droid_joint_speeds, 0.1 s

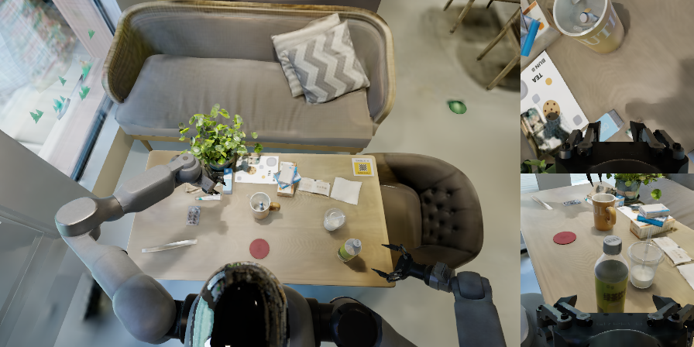R joints -145 30 81 93 43 21 -68, 220 -442 183, 41 70 -58, 87 -50 1, 99. L joints -12 -35 71 -94 0 3 53, 505 171 127, 16 -30 -94, -76 57 -31, 40. Camera 12 -33 1296, 44 3 -90, 3 -100 -2

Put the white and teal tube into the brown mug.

[0.00, 0.00, 0.00, 0.00, 0.00, 0.00, 0.00, 0.02, 0.21, 0.19, -0.07, 0.35, -0.48, -0.19, -0.07, 0.60]
